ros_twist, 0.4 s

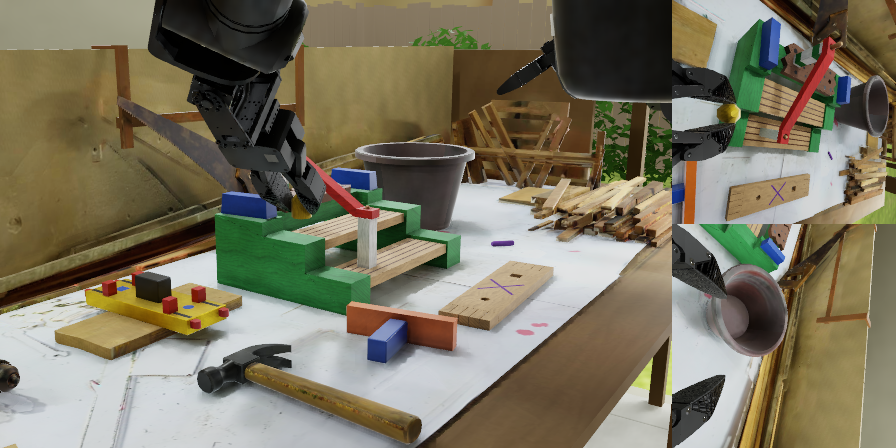R 379 -447 252, 76 30 -57, 36 -93 -1, 92. L 351 203 146, 15 -70 -70, -98 -20 -1, 24. Camera -233 945 351, 56 -79 -23, -81 -58 0

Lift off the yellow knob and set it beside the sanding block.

right_twist: {linear: {x: 0.000, y: 0.000, z: 0.000}, angular: {x: 0.00, y: 0.00, z: 0.00}}
right_gripper: {position: 0.092}
left_twist: {linear: {x: -0.066, y: 0.059, z: -0.082}, angular: {x: -0.02, y: 0.00, z: 0.12}}
left_gripper: {position: 0.010}
